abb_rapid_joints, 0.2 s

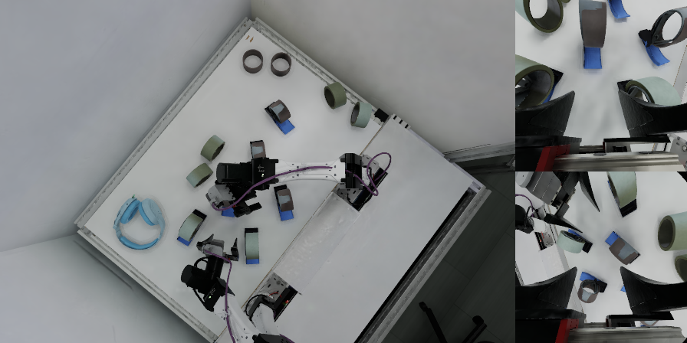R joints 37 117 111 -55 -35 -18, 311 55 192, -6 69 -72, 90 -28 -34, 91. L joints 5 79 32 -10 55 44, 276 207 81, 39 -79 -48, -86 -50 12, 90. Camera 292 -6 1184, 4 -6 -100, -78 -62 1
T_ROB_R: MoveAbsJ [36.9,117.1,110.8,-54.8,-35.4,-17.7], vmax, fine, tool0;
T_ROB_R: g_MoveTo 91.1;
T_ROB_L: MoveAbsJ [5.1,79.0,32.4,-10.3,54.7,44.4], vmax, fine, tool0;
T_ROB_L: g_MoveTo 90.2;

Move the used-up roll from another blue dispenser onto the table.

T_ROB_R: MoveAbsJ [36.3,117.3,110.1,-56.3,-32.0,-9.9], vmax, fine, tool0;
T_ROB_R: g_MoveTo 91.8;
T_ROB_L: MoveAbsJ [-1.1,85.2,26.3,15.5,52.3,34.7], vmax, fine, tool0;
T_ROB_L: g_MoveTo 90.6;
